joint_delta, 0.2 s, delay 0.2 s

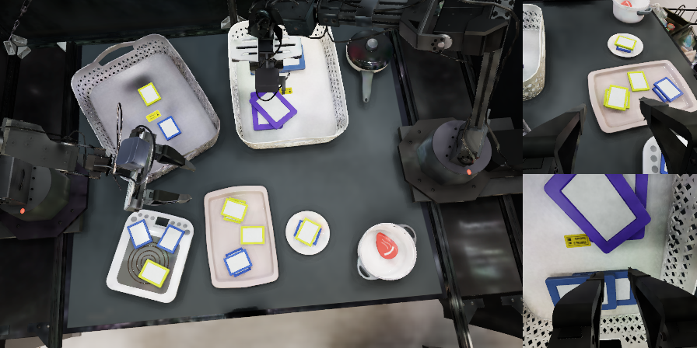R joints -30 23 -3 -2 69 -117, 238 -71 77, 0 0 -100, 3 100 0, 22. L joints -1 -19 66 23 -21 -20, -34 112 136, -16 -89 -42, -99 14 8, 54. Camera -232 -28 833, 28 -1 -96, -8 -100 -1

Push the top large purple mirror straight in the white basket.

R497567468499473487478
